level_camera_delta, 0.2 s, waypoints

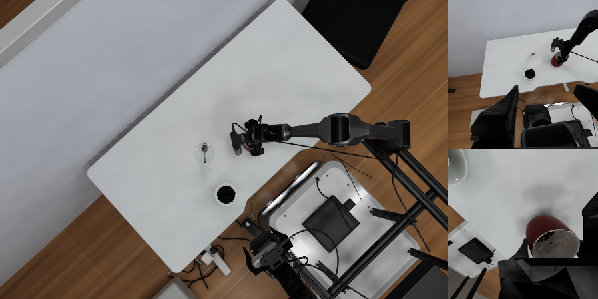R 121 1291 151, 3 100 0, -20 0 98, 88. L 111 1004 -203, -45 70 56, 81 5 59, 100. Camera 1364, 0 100 9, 100 0 0

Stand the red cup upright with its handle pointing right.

R490495493499503504460 L500500500
